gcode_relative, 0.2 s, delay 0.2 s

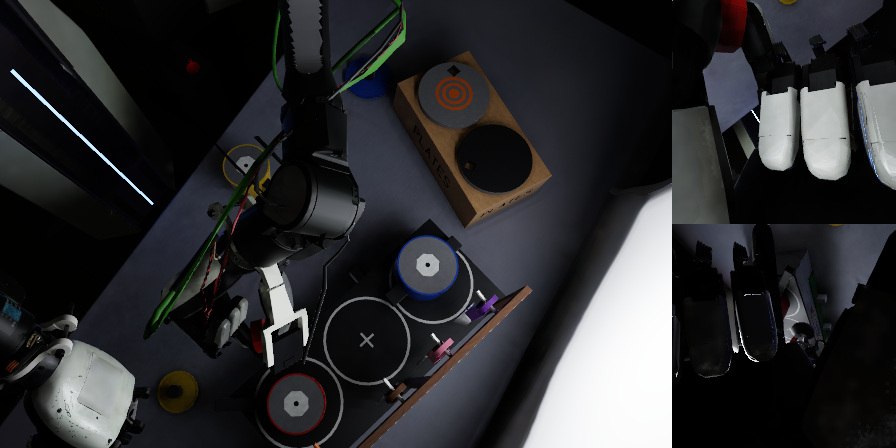R 320 -282 201, -33 -6 -94, -93 -15 34, 90, tips 39 129 71, 43 10 79, 22 74 7, 36 73 -8, 46 74 -26. L 439 -87 185, 29 16 -94, -75 -58 -32, 15, tips 47 -89 64, 46 -47 67, 24 -71 8, 36 -69 -6, 50 -67 -21. Camera 542 -80 833, -16 23 -96, 82 58 0

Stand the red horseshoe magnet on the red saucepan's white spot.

T1 G91 G1 X0.0 Y0.0 Z0.0 A0.0 B0.0 C0.0 S94.3
T2 G91 G1 X12.0 Y-7.1 Z2.2 A-0.1 B0.8 C3.5 S0.0
